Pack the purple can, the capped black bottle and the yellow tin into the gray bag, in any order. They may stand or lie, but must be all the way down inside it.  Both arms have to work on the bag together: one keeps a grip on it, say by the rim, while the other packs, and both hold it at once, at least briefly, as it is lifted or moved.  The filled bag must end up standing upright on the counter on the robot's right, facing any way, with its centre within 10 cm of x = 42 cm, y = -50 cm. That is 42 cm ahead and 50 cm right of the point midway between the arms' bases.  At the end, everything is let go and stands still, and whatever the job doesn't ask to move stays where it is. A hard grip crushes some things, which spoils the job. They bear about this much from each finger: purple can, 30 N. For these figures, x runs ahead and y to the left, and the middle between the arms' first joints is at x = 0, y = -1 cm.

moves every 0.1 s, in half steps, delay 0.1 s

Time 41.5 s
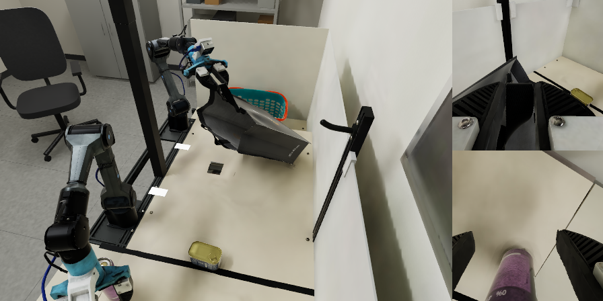C542 R423685306508598481404502471077 L494608449551523417415499447025

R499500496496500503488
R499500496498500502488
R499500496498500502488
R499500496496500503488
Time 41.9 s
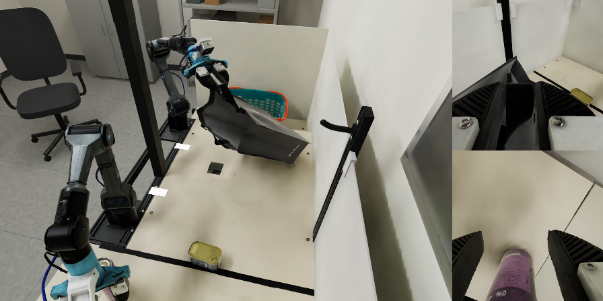C542 R423685305508598481404502471060 L494608449551523417415499447025

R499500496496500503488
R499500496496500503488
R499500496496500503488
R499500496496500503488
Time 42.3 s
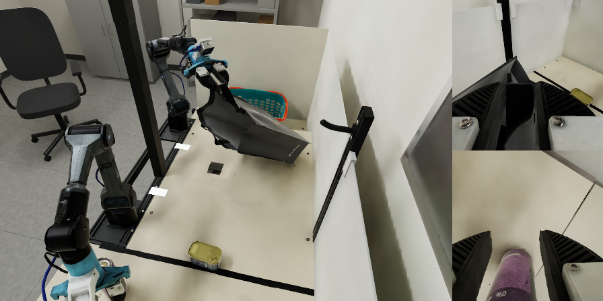C542 R423685305508598481404502471043 L494608449551523417415499447025

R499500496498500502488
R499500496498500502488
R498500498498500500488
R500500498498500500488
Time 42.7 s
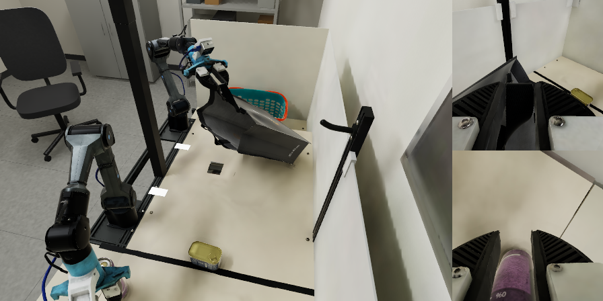C542 R423685305507598481404502471026 L494608449551523417415499447025

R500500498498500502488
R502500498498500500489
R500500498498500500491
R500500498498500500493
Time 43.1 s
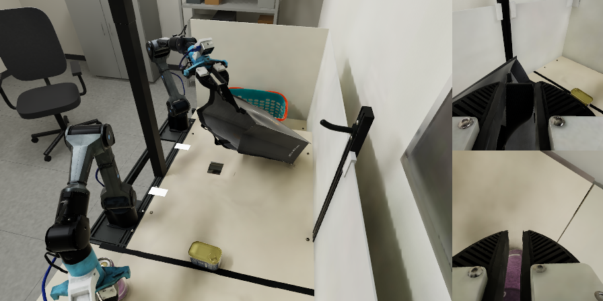C542 R423685305507598481404502471009 L494608449551523417415499447025

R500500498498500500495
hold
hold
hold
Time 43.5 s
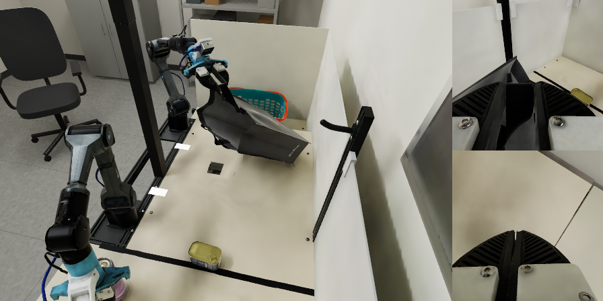C542 R423685305507598480404501471000 L494608449551523417415499447025

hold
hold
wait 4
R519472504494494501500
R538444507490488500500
